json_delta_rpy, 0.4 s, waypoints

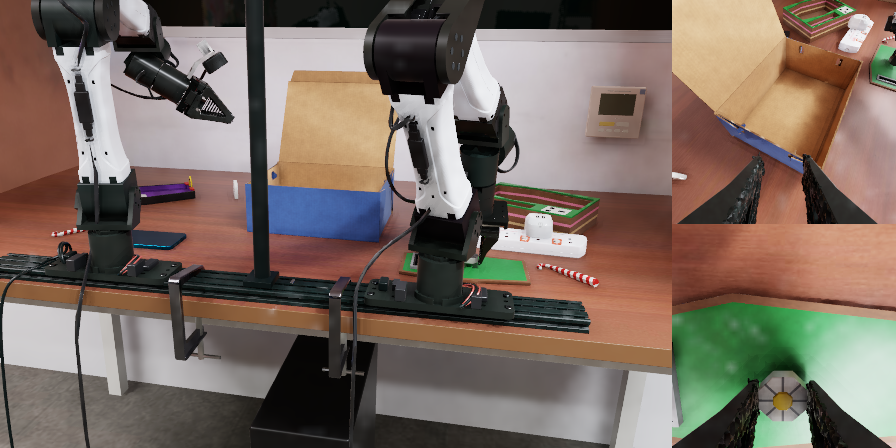R 166 -292 26, 26 0 -97, 0 -100 0, 28. L 308 178 219, 36 -77 -53, -91 -42 0, 24. Camera -749 -257 367, 93 19 -31, 20 -98 1

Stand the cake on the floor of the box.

{"right": {"position": {"x": -2.7, "y": 3.2, "z": -3.6}, "rotation": {"roll": 0.1, "pitch": 0.3, "yaw": 1.6}, "grip": 0.69}, "left": {"position": {"x": -0.8, "y": 0.0, "z": -0.6}, "rotation": {"roll": 0.1, "pitch": -0.2, "yaw": 0.1}}}
